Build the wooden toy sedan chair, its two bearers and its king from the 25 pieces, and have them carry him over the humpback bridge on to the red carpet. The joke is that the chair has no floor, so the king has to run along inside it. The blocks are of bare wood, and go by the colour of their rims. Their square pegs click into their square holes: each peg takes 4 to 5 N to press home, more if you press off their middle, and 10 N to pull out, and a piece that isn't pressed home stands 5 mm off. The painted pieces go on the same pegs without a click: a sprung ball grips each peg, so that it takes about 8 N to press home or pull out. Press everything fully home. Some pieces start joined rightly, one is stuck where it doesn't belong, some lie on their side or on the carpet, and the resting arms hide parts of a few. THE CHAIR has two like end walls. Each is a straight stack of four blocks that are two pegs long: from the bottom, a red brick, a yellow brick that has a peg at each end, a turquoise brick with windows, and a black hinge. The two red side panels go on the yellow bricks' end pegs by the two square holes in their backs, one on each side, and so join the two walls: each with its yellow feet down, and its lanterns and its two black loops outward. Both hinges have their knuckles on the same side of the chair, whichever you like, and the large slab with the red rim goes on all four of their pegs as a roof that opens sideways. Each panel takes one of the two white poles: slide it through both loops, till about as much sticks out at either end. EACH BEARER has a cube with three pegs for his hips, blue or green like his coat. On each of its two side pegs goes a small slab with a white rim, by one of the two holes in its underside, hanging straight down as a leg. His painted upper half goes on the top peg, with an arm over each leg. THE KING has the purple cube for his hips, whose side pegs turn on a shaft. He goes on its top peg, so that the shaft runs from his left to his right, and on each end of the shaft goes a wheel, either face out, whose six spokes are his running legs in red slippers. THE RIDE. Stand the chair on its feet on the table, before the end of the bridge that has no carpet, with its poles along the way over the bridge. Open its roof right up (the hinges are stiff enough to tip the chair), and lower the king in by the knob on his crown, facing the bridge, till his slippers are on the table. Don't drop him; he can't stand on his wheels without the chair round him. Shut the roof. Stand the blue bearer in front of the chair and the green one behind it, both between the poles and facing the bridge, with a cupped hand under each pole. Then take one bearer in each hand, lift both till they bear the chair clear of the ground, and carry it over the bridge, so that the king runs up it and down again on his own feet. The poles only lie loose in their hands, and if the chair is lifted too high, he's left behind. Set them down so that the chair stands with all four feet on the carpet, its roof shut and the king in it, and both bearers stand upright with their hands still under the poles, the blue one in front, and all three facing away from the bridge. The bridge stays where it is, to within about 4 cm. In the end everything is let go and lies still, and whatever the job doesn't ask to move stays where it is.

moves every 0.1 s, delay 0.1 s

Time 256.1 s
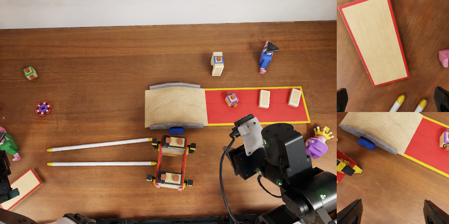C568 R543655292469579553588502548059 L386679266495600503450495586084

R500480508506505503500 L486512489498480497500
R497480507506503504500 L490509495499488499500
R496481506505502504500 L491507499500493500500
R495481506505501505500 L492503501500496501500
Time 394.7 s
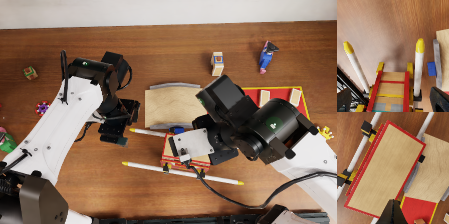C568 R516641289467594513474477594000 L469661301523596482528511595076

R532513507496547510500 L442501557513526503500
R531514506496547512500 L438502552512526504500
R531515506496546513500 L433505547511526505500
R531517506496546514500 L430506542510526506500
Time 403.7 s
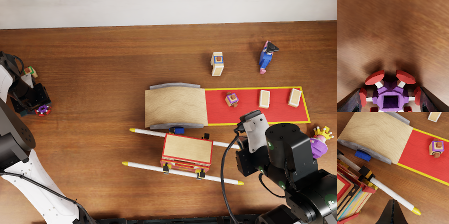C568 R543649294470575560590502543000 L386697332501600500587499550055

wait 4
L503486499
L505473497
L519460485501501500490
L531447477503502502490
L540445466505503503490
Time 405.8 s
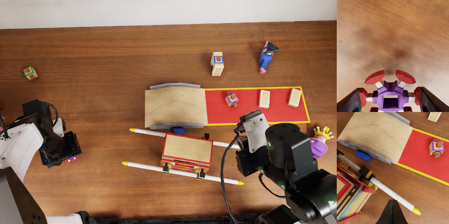C568 R543649294470575560590502543000 L420692289502600497590500543055

L502497503
L502496504
L502496504
L502496504
L502496504
L502495504
L502495505
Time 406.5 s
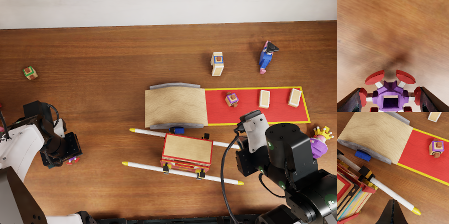C568 R543649294470575560590502543000 L420692289502600497590500543055

L501495504
L501495504
L501495504
L501495504
L500495504
L501501504503500501490
L501505504504500501490
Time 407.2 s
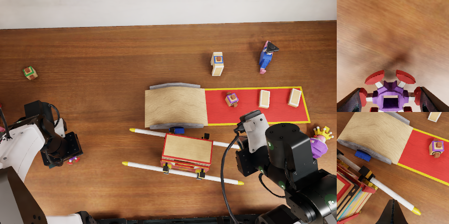C568 R543649294470575560590502543000 L420692290501600498590500543055

L502508502503500500490
L502506500
L502505501
L502507501
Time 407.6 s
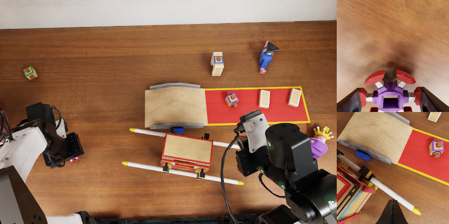C568 R543649294470575560590502543000 L420694290500600501590500543055

L502509500
L503510498
L503509498
L502507499
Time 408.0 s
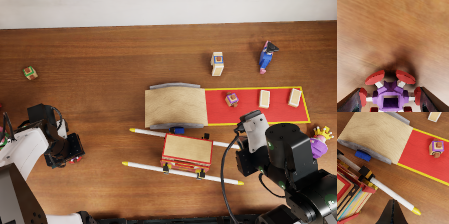C568 R543649294470575560590502543000 L420696291500600502590499543055

L502505499
L502503499
L502503499
L502503499
L502503499
L502503499
L502503499
L502502499
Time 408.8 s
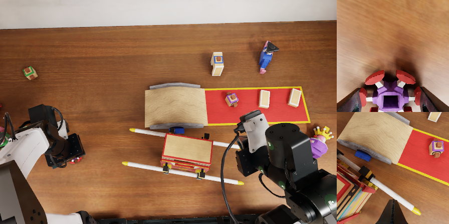C568 R543649294470575560590502543000 L420697291500600502590499543055

L502501499
L502502499
L502501499
L502501499
L502501499
L502501499
L501501499
L502501499
L502501499
L501501499500500499520
L501501499500500499520
L502501499500500499517
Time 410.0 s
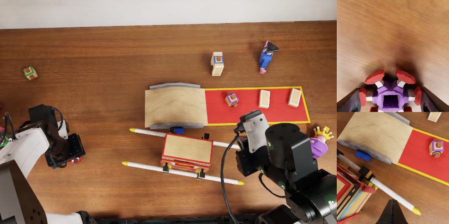C568 R543649294470575560590502543000 L420697291500600502590499543064

L501501499
L501501499
L501501499
L501501499
L501501499
L501501499
L501501499
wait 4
L501501499
L501501499
L501501499
hold
hold
R506500514496506499540 L500488500501500500500
R512501529493511498540 L499474501503500501500
R522504550489518497536 L495450505512500505500
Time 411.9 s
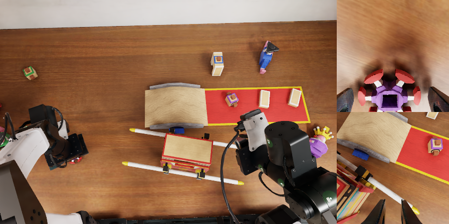C568 R545651296474578557592502540028 L421697289501600500590499543073

R529501563489521498514 L489429516523500510500
R536508566489522499507 L487417517532500514500
R540512564490522499500 L487415512534500516500
R544520558490520500500 L489422504532500516500
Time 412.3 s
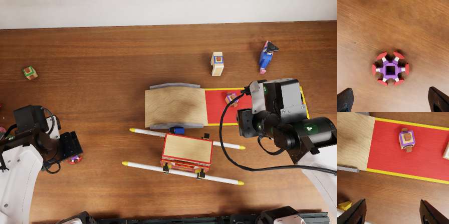C568 R556658314491588546599502516052 L420678291492597522590498543073

R547525554490520500500 L491433495528500515500
R548530547491518500500 L493449491522500513500
R547533542492517501500 L496461488518500511500
R541531534494514501500 L497475489511500508500
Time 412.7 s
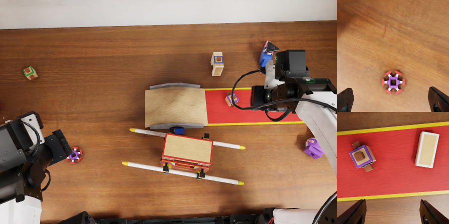C568 R572671330500595532600502492052 L418657290478583551590498543073

R536528528496511500500 L498482492507500506500
R524521521498507500500 L498489494504500504500
R518516518500505500500 L498491494503500504500
R510508514501503500500 L497493495502500503500
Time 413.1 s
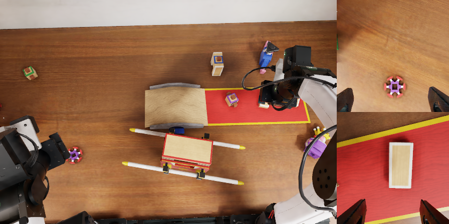C568 R583683336503597525598502480052 L418652289474577558590498543073

R506503512 L497494495502500503500
R503498511 L497495496
R502496511 L498495496
R502496510 L498495497
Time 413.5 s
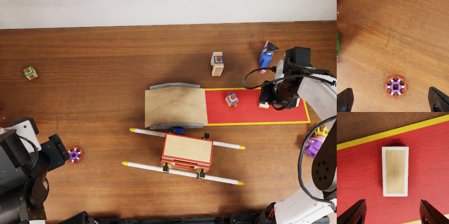C568 R584685337504597524598502478052 L418652288473576559590499543073

R502496510 L498495497
R502496510 L498495497
R502496509 L498494497
R502496509 L498494497
R502496507 L499495498
R502497506 L499496498
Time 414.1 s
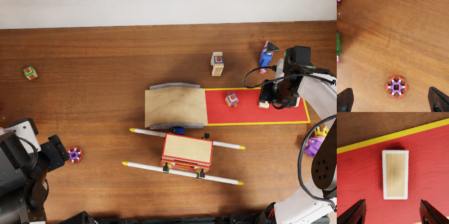C568 R584685338504597524598502478052 L418651288473576559590499543073

R502497506 L499496498
R501497506 L499496498
R501497505 L499496498
R501497505 L499496498
R501497505 L499497499
R501497505 L499497499
R501497505 L499498500
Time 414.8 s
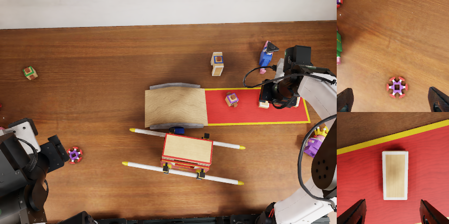C568 R585685338504597525598502478052 L418651288472575560590500543073

R501498504 L499498500
R501500502 L500498500
L500498500
L500498500
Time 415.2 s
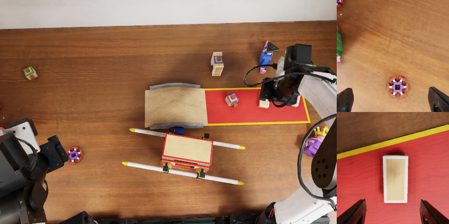C568 R585684339504597526598502478052 L418651287472575559590500543073

L500498500
L500498500
L500498500
L500498501
R501509503 L500498501
R502516505 L500498501
R501517503500499500500 L500498501
R501516500 L500498501
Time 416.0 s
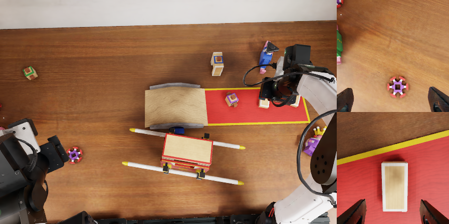C568 R586687341504596527597502478052 L418651287472575559590500543073

R500515498 L500498501
R499518496 L500498501
R498518493497499500500 L500498501
R498517493497499500500 L500498501
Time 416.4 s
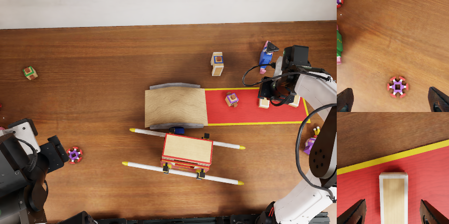C568 R586690344505596529597502477052 L418651287472575559590500543073

R498517492497499500500 L500498501
R498518490496499501500 L500498501
R498518489496499501500
R498517489496499501500 L500498501
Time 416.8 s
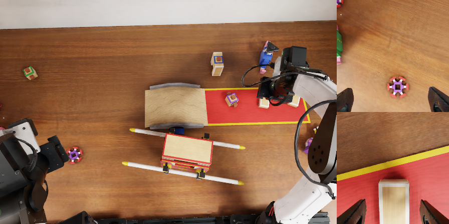C568 R587692345505595530597502477052 L418651287472575559590500543073

R497515489496498501500 L500498501
R497513488496498501500 L499498500
R497511488496498500500 L499498500
R496510488496498500500 L500498501
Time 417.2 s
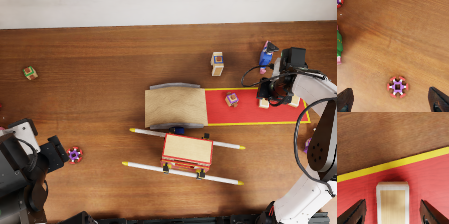C568 R587693346505595529597502477052 L418651287472575559590500543073

R496510488496498500500 L500498501
R497510488496498500500 L500498501
R497510488496498501500 L499498500
R497510488496498501500 L499498500
R496510488496498500500 L500498501
R496510488496498500500
R496510488496498501500 L500498500
R496510488496498501500 L499498500
R496510488496498501500 L499498500
R496510488496498500500
R496510488496498501500
R497508490497499500500 L500498501
R497507492
R497507492497499500500
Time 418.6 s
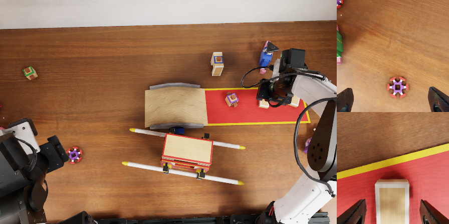C568 R587694345505596529597502477052 L418651287472575560590500543073

R497507492
R497507492
R497507492
R497507492
R497507492
R497505494
R498503497
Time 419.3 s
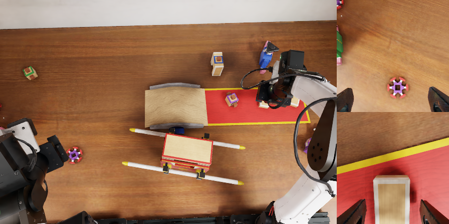C568 R586695343504596527597502477052 L418650288472575560590500543073

R499501499
hold
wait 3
R499500499500499500460
R499500499500499500460
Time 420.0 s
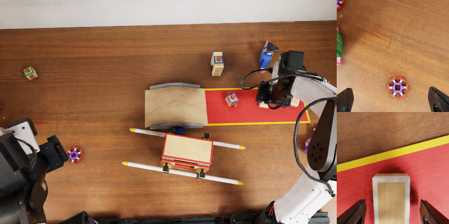C568 R586696343504596527597502478042 L418650288472575560590500543073

R499501499500500500468
R499500499500500500470
R500500499500500500470
R500500499500500500470
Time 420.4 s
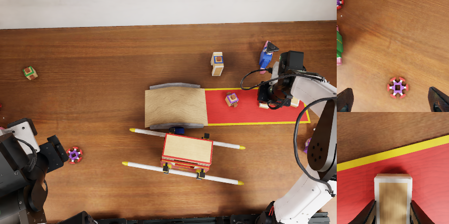C568 R586696343504596526598502478030 L418650288472575560590500543073

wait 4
R500485500 L502499516505504499520
R500471500 L505499532510509498520
R499445506 L512499549517517497510
R499420516506499500490 L522507556518524495500
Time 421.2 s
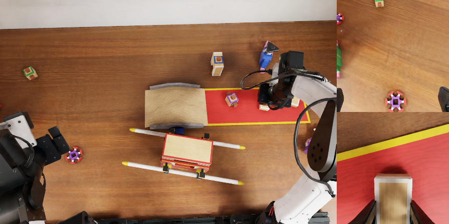C568 R586695339503598520598501478030 L416646295472566569592497540092

R484407533514496504490 L533513552517530495500
R466407537519492508490 L540516546516533495500
R442427533519488514490 L545514536516534497500
R425444527517484520490 L549512529517535499500
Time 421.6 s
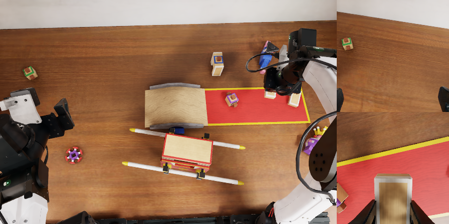C568 R581674344500597524598505482030 L420642315491545589599491515092

R416455520515483523490 L552513519516536501500
R413456517515482525490 L554514511516537502500
R411455512515482527490 L557515500515537504500
R410454506514481528490 L558516492515537506500
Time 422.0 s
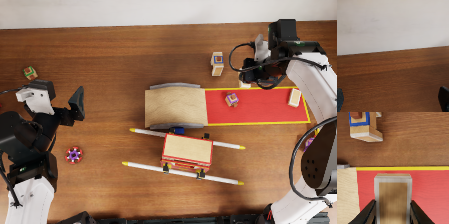C568 R557669350476592531597524502030 L432639325519520596598498481092

R410455496511479528490 L560518481516537508500
R410458487509478528490 L560519474516537509500
R412460478507477528490 L559522466515536510500
R414461471505476528490 L557523461514535511500
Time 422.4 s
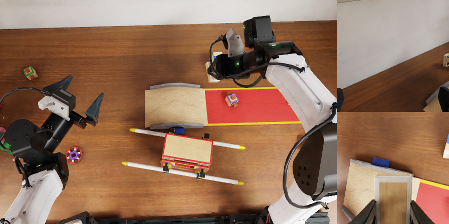C568 R530662350449580532586545525030 L447638323550500587585518451092

R418460463503475528490 L552523460512531511500
R421459457503474529490 L547523461510528510500
R428458451501474528490 L538520468507522508500
R434458447500474527490 L532519475504517506500
